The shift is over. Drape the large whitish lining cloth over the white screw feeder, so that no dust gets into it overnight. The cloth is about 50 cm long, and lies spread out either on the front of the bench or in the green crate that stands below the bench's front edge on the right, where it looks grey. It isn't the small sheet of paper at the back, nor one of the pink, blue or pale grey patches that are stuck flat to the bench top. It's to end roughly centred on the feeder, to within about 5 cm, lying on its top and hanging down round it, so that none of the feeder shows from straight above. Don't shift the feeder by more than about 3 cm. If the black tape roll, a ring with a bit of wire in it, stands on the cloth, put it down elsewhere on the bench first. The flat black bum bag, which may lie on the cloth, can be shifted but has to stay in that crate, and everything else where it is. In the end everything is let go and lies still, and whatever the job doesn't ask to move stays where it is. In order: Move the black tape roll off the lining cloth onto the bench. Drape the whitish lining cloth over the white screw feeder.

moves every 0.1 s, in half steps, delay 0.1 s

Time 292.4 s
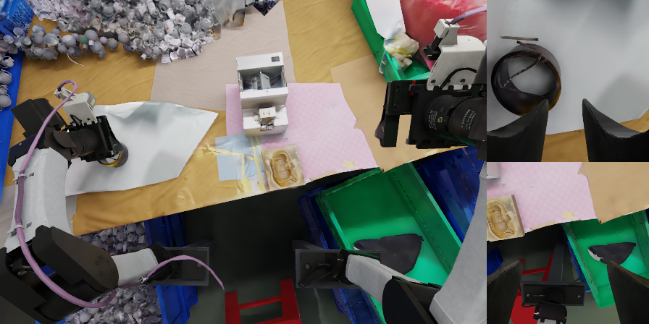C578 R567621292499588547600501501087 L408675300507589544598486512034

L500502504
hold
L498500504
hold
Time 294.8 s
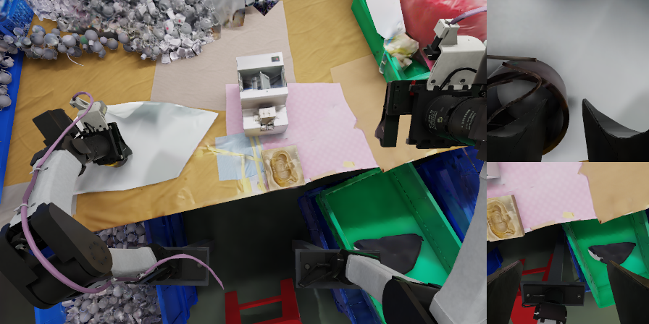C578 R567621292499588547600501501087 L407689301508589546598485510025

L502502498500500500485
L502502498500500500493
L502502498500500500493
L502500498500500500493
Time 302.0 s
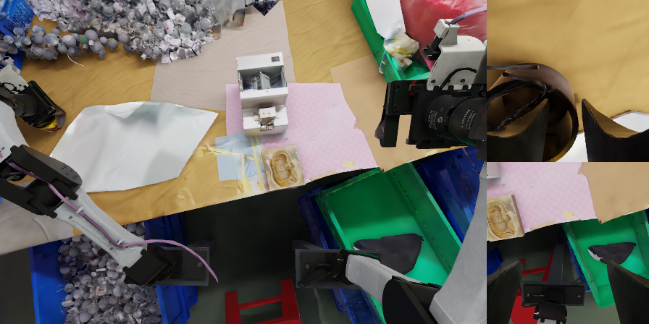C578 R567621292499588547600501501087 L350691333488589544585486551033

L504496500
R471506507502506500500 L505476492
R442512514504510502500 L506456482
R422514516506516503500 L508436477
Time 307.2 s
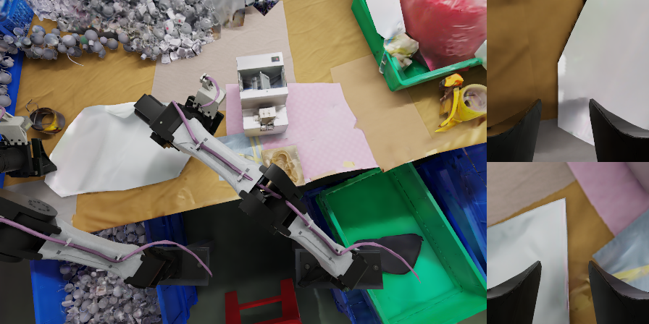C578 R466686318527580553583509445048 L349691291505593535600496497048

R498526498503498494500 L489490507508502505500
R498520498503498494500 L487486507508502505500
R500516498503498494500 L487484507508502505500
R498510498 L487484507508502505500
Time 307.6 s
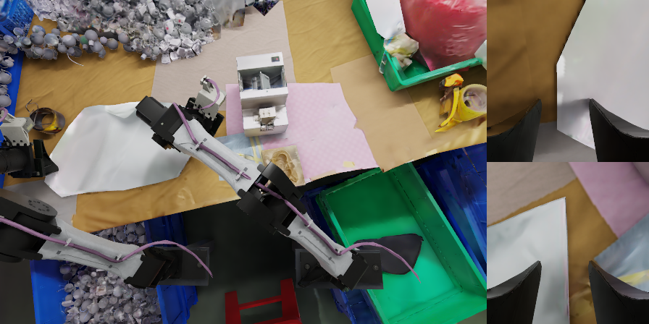C578 R466688318527580553583509445048 L350692291505593536600496497048

R498510498503500494500 L487484507508502505500
R498508500 L487484507508502505500
R498508500 L489486507506502505500
L491488505504502504500
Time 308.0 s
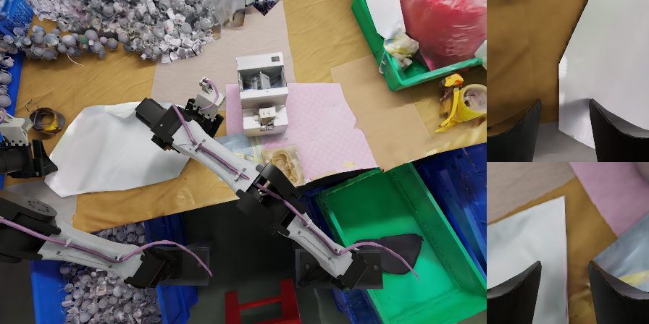C578 R466690317529579554583507445048 L349691291504593537600497496048

R498494504 L495488506
R498492504 L495488506
R496494504 L496492504
R498496502 L496494504
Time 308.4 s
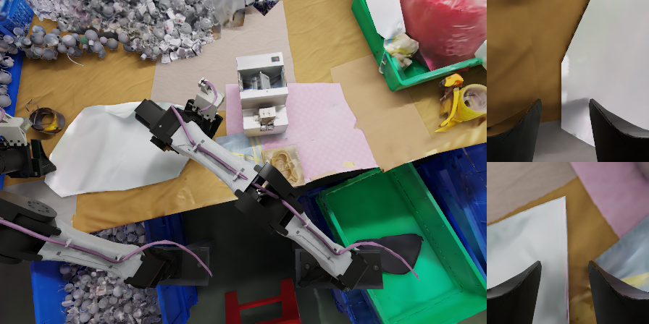C578 R466689318529579555583508445048 L349690291504592538600498496048

L496496504
L496496504
L496496504
L498498502
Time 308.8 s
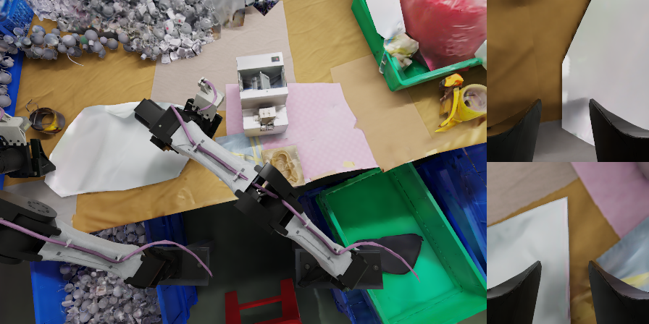C578 R466689318529579555583508445048 L348690291503592538600498495048

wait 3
R500508500 L502504496
R500512500 L503508494
R502514498 L503510492
R504520498 L507516491
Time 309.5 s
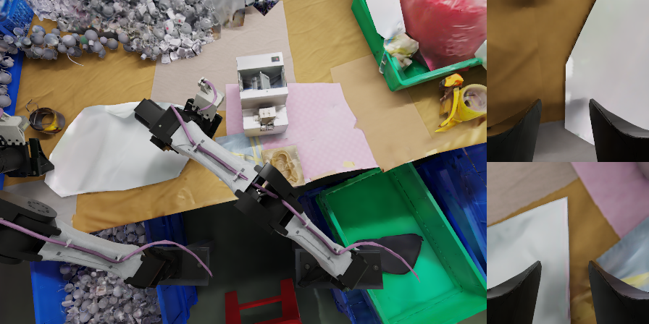C578 R466689318529579555583508445048 L348690292502592539600499495048

R504526498 L509522489
R506530497 L511526487
R509532495 L516532485497500494500
R509534495 L516534485497500494500
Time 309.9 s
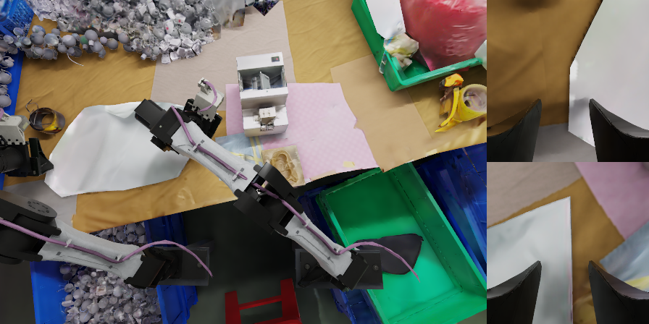C578 R465690318528578556583509445048 L347690292501592540600501495048

R511536493 L516536485497500494500
R511536493 L516538485497500494500
R509536493 L516542485495500493500
R500500500500500500500 L500500500500500500500
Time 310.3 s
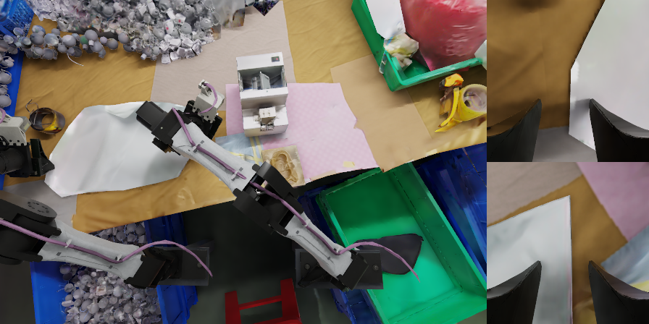C578 R465692318528578556583509445048 L346691292500591541600502496049

hold
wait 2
R498504502 L500506500
R500506500 L500506500
R500506500500500500460 L502506500500500500460
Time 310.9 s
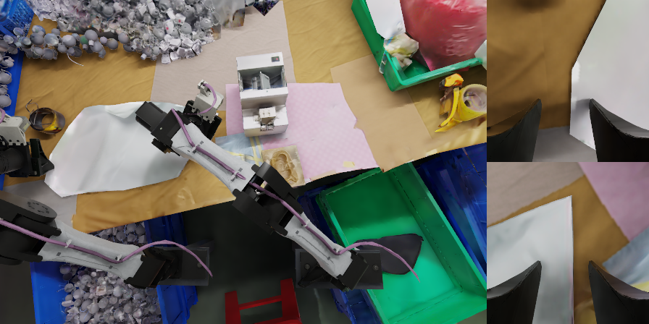C578 R465692319528578556583510445048 L346691293500591541600502496049

R502504500500500500460 L502506498500500500460
R502506498500500500471 L502508498498500500469
R506506499498500498490 L499508494496498502490
R506506499498500498491 L499508494496498502492
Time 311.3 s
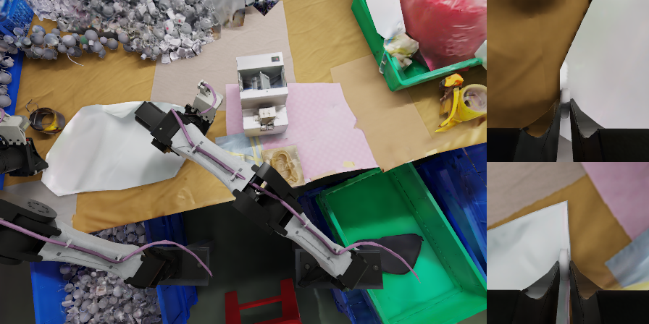C578 R464692319527578557583511445009 L347691293501591542600501495009

R506506499498500498491 L499508494496498502492
R506506499498500498491 L499508492496498500492
R506506499 L499508492
R506506499 L501508494
R506506499 L501508494
R504506498 L501508494
R504506496 L501508494
R504506498 L501508494
R504506498 L501506494
R502504496 L500506496
R502504496 L500506496
R502504498 L500506496
R502504498 L500506496
R502504498 L500506496
R502504498 L500504498
R502504498 L500504498
R502504498 L500504498
R502504498 L500504498
R502504498 L498504498
R502504498 L500504498
R502504496 L500504498
R502504496 L500504498
R502504496 L500504498
R502504496
R502504496
R502504498
R502504496
R496468498502498496492 L506466499498500498492
R490430499507498491492 L512428497497502494492
R485390507516498500492 L512386503500502502492
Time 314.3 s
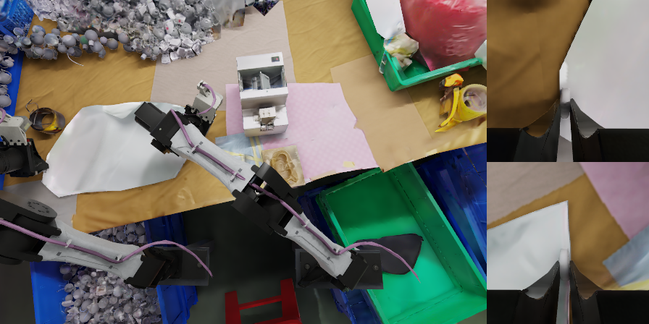C578 R466691317530578555584506446009 L348691291503592538600498496009

R469358525531498515492 L498356522511502515492
R477330524534496524492 L503334526514504522492
R479346526532498523492 L503352530518504520492
R488324523533500528492 L501336532519506526492
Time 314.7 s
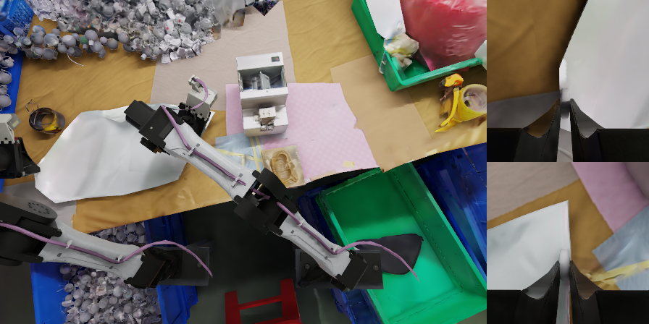C578 R464682316530576557586505448009 L350678288504594533600497498009

R492348523532500523492 L503374530518506522492
R504324524533500528492 L515358532518506524492
R508344521530500523492 L515380528516506520492
R514328522534500526492 L521352528518506524492
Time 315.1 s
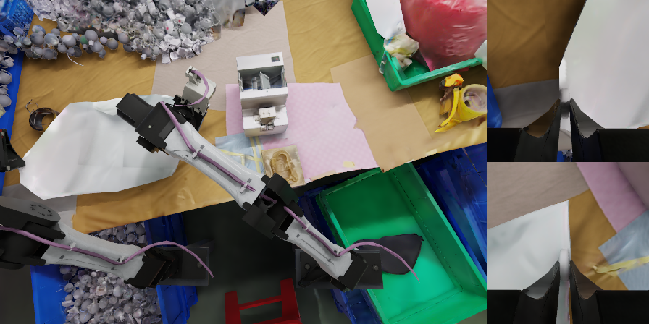C578 R463670317524574563586514451009 L350666290498594534600503497009

R534326526530500521492 L545340533517506526492
R534354524524502517492 L543364531518506524492
R553346530522502516492 L557358534520504524492
R579344538518502516492 L583366535518504524492
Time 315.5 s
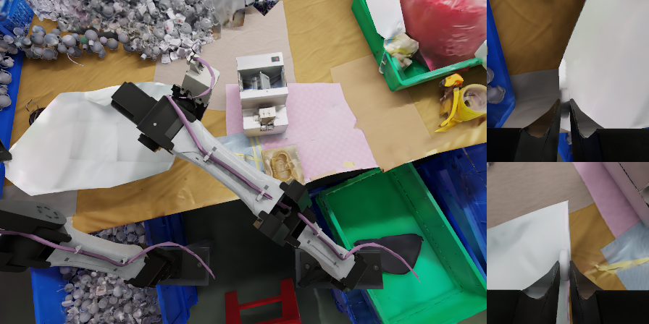C578 R466657319520571568586520453009 L353652291490593534599512497009

R565356531518500516492 L569390529516502520492
R581350532518500516492 L590390529516504520492
R586374529515500510492 L596418524513502509492
R591396529510498505492 L602436520510500501492
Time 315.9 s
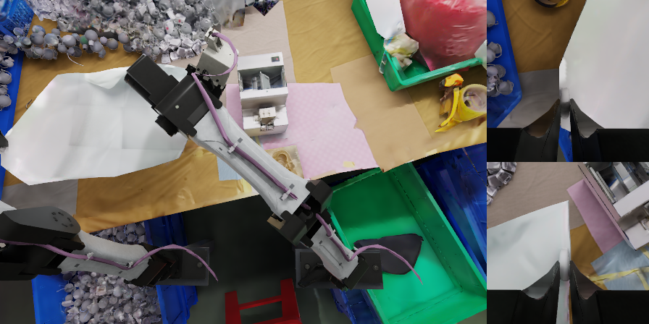C578 R476645324519570569586523454009 L363639296481591537598521497009

R595408532508498503492 L608444521511500493492
R593418532508498501492 L607454519509498489492
R593420530510498501492 L607460517511498489492
R595424530510498499492 L609464517511498489492
